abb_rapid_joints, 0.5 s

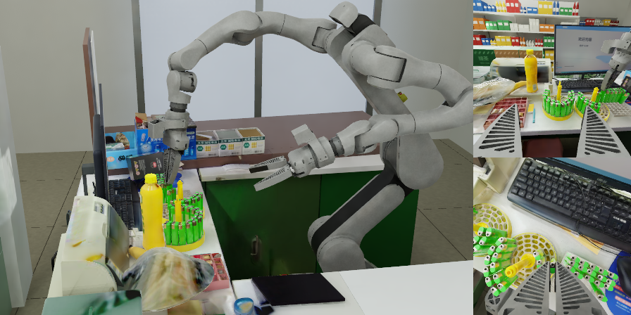R joints 56 -2 -136 -56 146 -54 -12, 596 -13 110, 15 10 -98, 49 -87 -2, 9. L joints 128 -3 -8 -164 -5 17 -6, 340 249 210, 93 -2 -36, -2 -100 1, 118. Camera 567 1780 839, -10 -93 -34, -99 11 0
T_ROB_R: MoveAbsJ [56.1,-1.7,-136.0,-55.5,145.9,-54.4,-11.6], vmax, fine, tool0;
T_ROB_R: g_MoveTo 8.5;
T_ROB_L: MoveAbsJ [128.2,-3.5,-7.8,-164.0,-5.3,17.2,-6.4], vmax, fine, tool0;
T_ROB_L: g_MoveTo 118.4;

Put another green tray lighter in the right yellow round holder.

T_ROB_R: MoveAbsJ [55.7,-1.6,-136.1,-55.6,145.7,-53.9,-11.5], vmax, fine, tool0;
T_ROB_R: g_MoveTo 0.0;
